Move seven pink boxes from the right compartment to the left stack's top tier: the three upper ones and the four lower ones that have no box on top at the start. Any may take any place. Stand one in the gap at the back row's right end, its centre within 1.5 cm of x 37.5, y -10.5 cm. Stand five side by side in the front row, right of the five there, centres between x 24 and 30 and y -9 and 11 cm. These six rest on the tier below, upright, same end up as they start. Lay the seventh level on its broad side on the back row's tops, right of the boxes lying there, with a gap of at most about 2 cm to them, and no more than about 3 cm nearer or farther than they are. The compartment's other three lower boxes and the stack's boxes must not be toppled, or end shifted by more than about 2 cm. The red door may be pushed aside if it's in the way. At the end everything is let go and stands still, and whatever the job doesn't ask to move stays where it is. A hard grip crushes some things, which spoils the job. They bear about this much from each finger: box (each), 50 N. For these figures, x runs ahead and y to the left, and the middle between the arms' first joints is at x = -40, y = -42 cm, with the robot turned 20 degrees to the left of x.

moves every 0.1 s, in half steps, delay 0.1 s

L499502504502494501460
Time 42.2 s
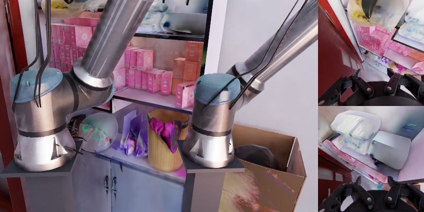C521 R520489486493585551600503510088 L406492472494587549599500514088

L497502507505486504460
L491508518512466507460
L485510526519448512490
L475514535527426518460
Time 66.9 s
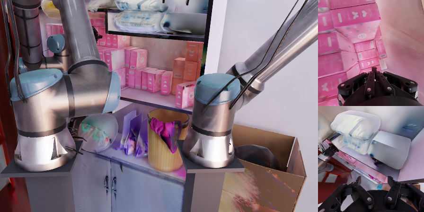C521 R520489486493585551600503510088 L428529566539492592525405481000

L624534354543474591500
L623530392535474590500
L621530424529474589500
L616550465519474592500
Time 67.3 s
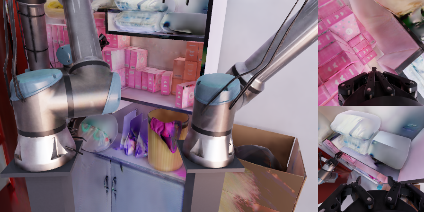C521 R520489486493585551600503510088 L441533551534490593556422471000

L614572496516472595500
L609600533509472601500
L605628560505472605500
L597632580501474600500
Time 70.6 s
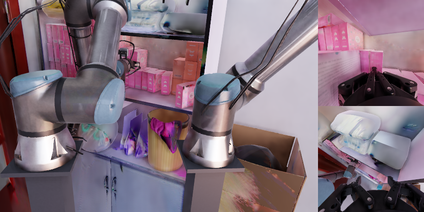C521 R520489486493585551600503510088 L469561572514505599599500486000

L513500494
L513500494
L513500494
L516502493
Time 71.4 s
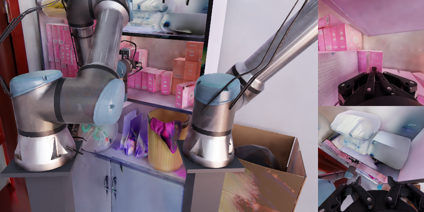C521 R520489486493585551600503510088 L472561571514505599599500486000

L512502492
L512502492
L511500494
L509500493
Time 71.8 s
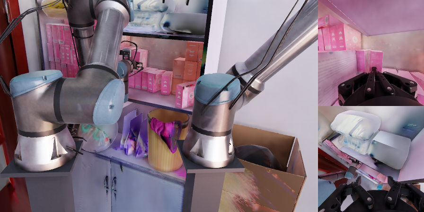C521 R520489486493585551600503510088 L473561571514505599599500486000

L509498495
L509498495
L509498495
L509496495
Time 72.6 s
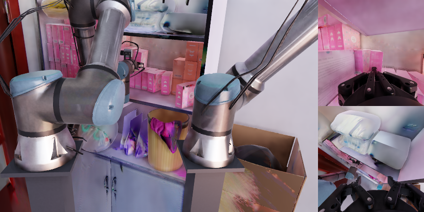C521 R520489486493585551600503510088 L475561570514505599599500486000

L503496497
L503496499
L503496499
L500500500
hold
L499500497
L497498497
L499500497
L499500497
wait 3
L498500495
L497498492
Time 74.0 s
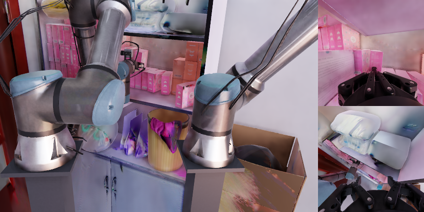C521 R520489486493585551600503510088 L475562569514505599599500486000

L498498488
L498496488
L499492491500502500540
L501490496501504503540
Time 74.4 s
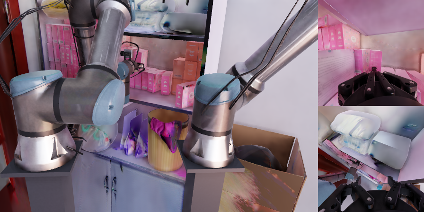C521 R520489486493585551600503510088 L475562568514506599599500486000

L506486500501510503540
L511482504502514505540
L510482506500516504540
L510482506500514504530
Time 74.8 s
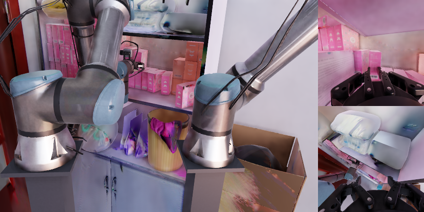C521 R520489486493585551600503510088 L476561568518505598598501482041

L507484514500510504518
L507488520501506503518
L508490527501504503507
L508492533
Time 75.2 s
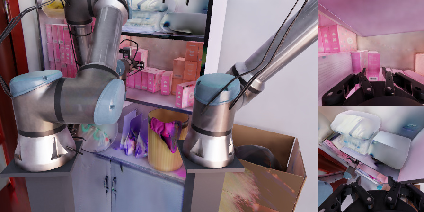C521 R520489486493585551600503510088 L477559569522506597597503478058

L509496536
L509500536
L508500527500500500460
L506500517500500500460
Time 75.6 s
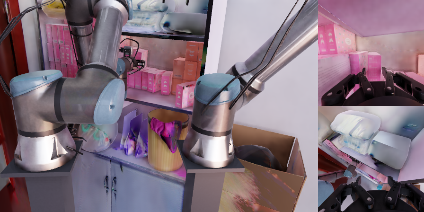C521 R520489486493585551600503510088 L478559573523506597597503477058

L504500510500500500460
L503500503
L502500501500500500460
L502500501500500500461
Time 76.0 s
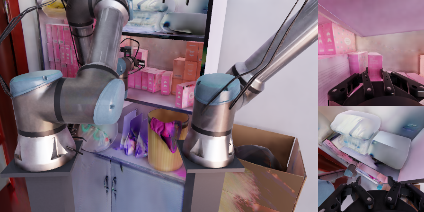C521 R520489486493585551600503510088 L478559574523505597597503477039

L501496498500500500461
L501492496500500500461
L500488494
L499482491
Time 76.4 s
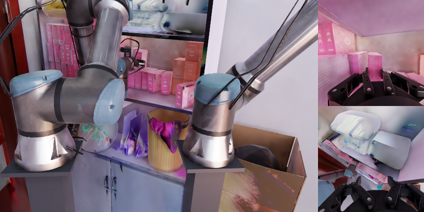C521 R520489486493585551600503510088 L478559574523506597597503477039

L500482494
L500486496
L501490498
L500492500
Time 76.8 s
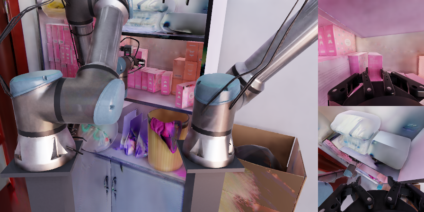C521 R520489486493585551600503510088 L478557573523506597597503477039

L500494500
L500496500
hold
hold
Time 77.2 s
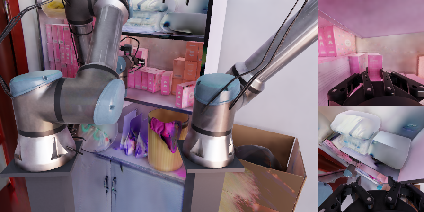C521 R520489486493585551600503510088 L478557573523506597597503477039

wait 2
L496498490500502500490
L493496480500504500490
L484492464501508498490
L480488449501510498490
L470482425501514498490
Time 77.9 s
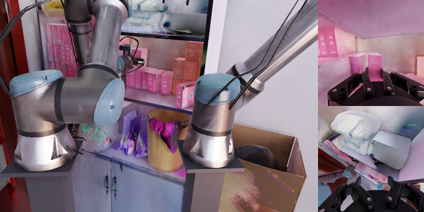C521 R520489486493585551600503510088 L477556571524505597597503476039

L461478404501518498490
L443472374503522499490
L427468348503526499490
L409466325503526499490
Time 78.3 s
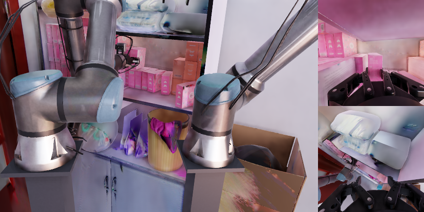C521 R520489486493585551600503510088 L472554560531505595595502469039

L396462309501526498490
L380462305500522500490
L372460304498520499490
L365462327498512499490
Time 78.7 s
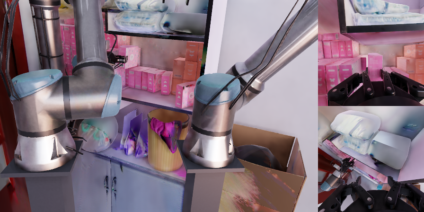C521 R520489486493585551600503510088 L457549536542504591591502458039

L363462348496506499490
L351462388498494499490
L341462423498486499490
L320454466500476500490
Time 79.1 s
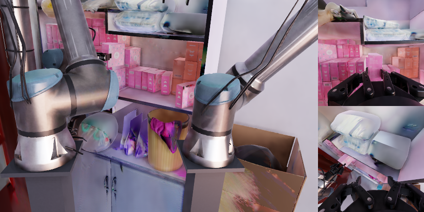C521 R520489486493585551600503510088 L440544519543505590590501457039

L300448499503472499490
L290438530505470498490
L282430550507472499490
L294428568510478497490
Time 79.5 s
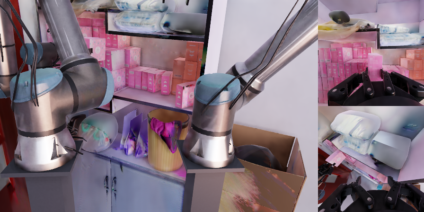C521 R520489486493585551600503510088 L420539519533504594594501467039

L307426578510482497490
L342436583507490499490
L371444586507496499490
L407460577
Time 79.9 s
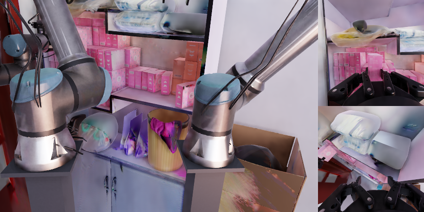C521 R520489486493585551600503510088 L395529529526500597597502474039

L436472567503502497490
L462484547
L479492530
L489498517
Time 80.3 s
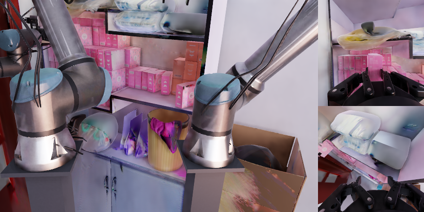C521 R520489486493585551600503510088 L387526536526499597597501474039

L494500509
L499502504
hold
hold
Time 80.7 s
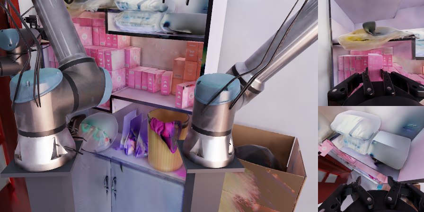C521 R520489486493585551600503510088 L386526538527498596596501473039

L501502496
hold
hold
hold
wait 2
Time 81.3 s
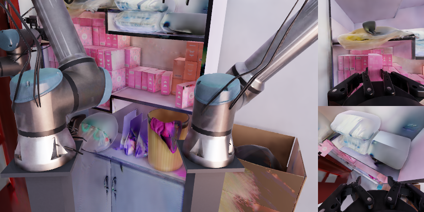C521 R520489486493585551600503510088 L387526537526499596596501474039

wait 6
L502502512499504502490
L503502520501506503490
L508506544500514504490
L512512567500518504490
L517514587501524503490
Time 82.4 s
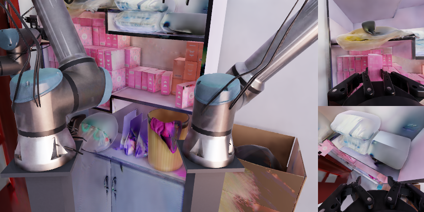C521 R520489486493585551600503510088 L387526539529498596596502471039

L521514599499526502490
L524514607500526500490
L525514609500524500490
L525514598501520498490
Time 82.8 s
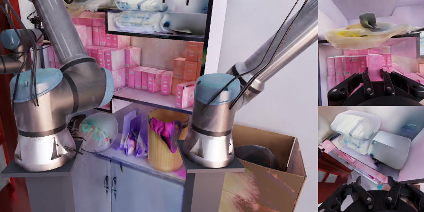C521 R520489486493585551600503510088 L389527552540499592592503460039

L522514589501516498490
L523514578501512498490
L522512569501508498490
L519512559
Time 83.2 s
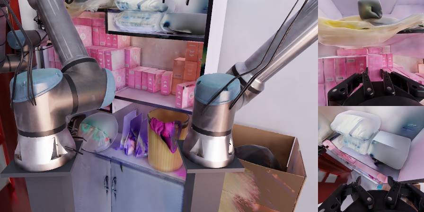C521 R520489486493585551600503510088 L392528562545498589589503455039

L518512552
L511510537500502500518
L507508525500502500518
L506508513500500500518
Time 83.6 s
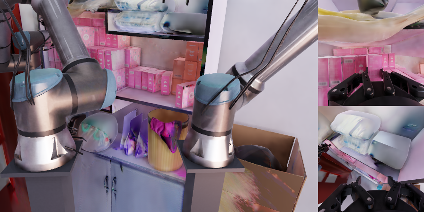C521 R520489486493585551600503510088 L394528568546497588589503454039

L501508507500500500518
L499508497498500499514
L496506490
L486506475
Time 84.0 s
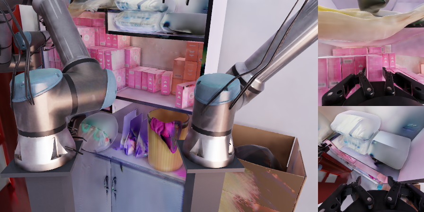C521 R520489486493585551600503510088 L394529569547497588588504453057

L480504459
L478500459
L480498459
L484498470500500500494
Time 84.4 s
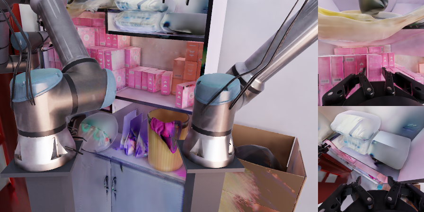C521 R520489486493585551600503510088 L392529565547498588588503453057

L489500478500500500494
L496502488500500500460
L501506492498498499460
L506512496496498499460
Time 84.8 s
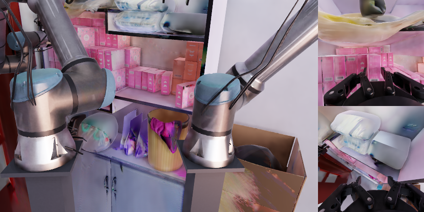C521 R520489486493585551600503510088 L391530562547498588588503453050

L509516499494496498460
L509516499494496498473
L511516500494498498488
L511512509
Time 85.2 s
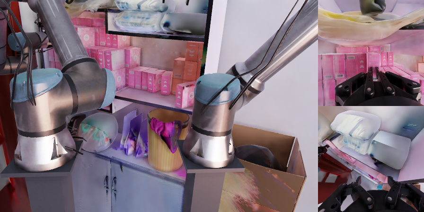C521 R520489486493585551600503510088 L391531562545499589589502455011

L514508519
L519504529
L522502537
L520504536
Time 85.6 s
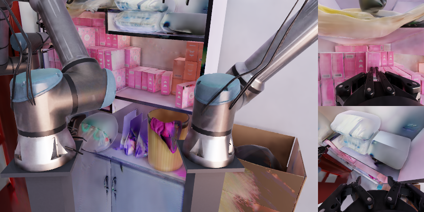C521 R520489486493585551600503510088 L393532564545500589589501455011

L517504533
L512504524
L507504516
L505504509
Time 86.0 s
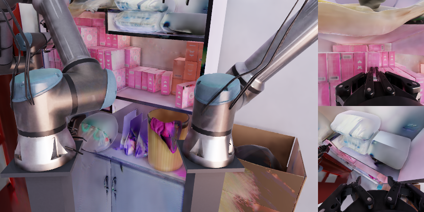C521 R520489486493585551600503510088 L395532568545500589589501455011

L503504503
L502504501
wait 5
L494500489
L489500478
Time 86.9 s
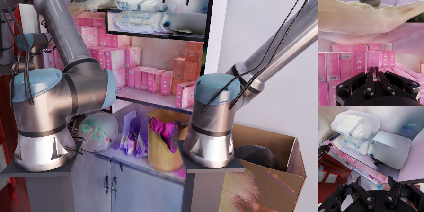C521 R520489486493585551600503510088 L395532569545500589589500455011

L489502457500498500500
L490502440500494500500
L517506425500490500500
L542514416500484500500
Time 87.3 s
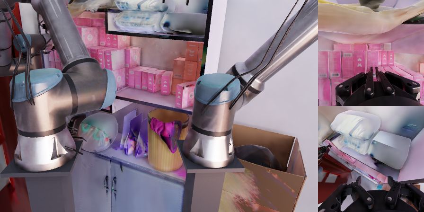C521 R520489486493585551600503510088 L394533565545501589589500455011

L590526411499476502540
L630536408499470502540
L667546412497464501540
L692552413497460501540
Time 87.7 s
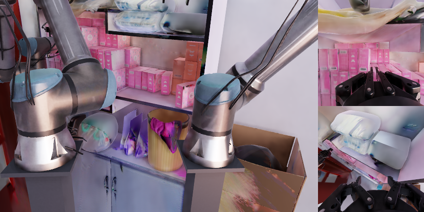C521 R520489486493585551600503510088 L406538553535501594594500465024

L709556420497458501526
L717558426497458501512
L715558442497460501500
L710558455497462501500
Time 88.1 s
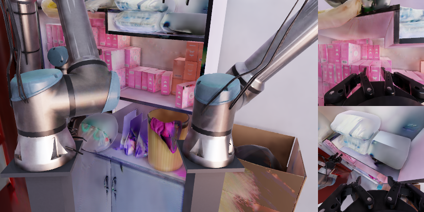C521 R520489486493585551600503510088 L428544546520503598598500480051

L689558486497468501500
L668556511497472501500
L645556556497480501500
L628556595498486499500
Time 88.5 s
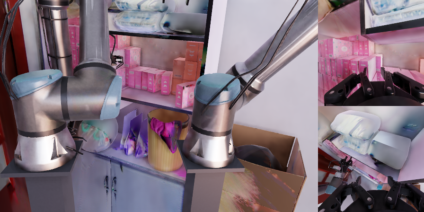C521 R520489486493585551600503510088 L453552544505504600600500495050

L606552616498490499500
L589548626498494499500
L568538609
L550528589
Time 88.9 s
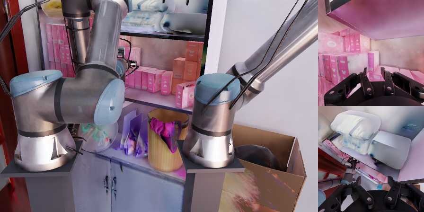C521 R520489486493585551600503510088 L464558556501505600600500499050

L532516560
L517508537
L509504521
L504500510
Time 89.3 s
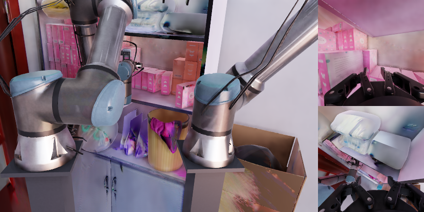C521 R520489486493585551600503510088 L469561564501506600600500499050

L502500505
L501498503
hold
hold
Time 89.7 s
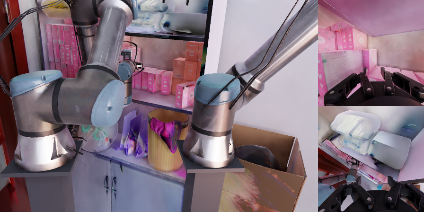C521 R520489486493585551600503510088 L469561565501505600600500499050

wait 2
L500500511
L500498522
L500498543
L501500563
L499500566
L500500565
